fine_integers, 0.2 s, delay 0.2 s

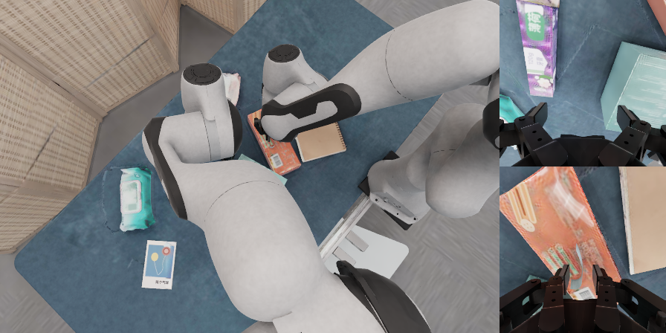R 364 -73 78, -22 20 -96, -73 -69 2, 30. L 442 128 165, -12 26 -96, -90 -43 -1, 85. Camera 232 166 956, 13 -13 -98, -71 -70 -1
36369,-7340,7772,-27661,11994,4274,3019,44208,12770,16464,-25014,15822,3609,8479

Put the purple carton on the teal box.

36576,-7876,11493,-27622,12261,4150,3037,51138,14594,11485,-24137,16699,3917,8467
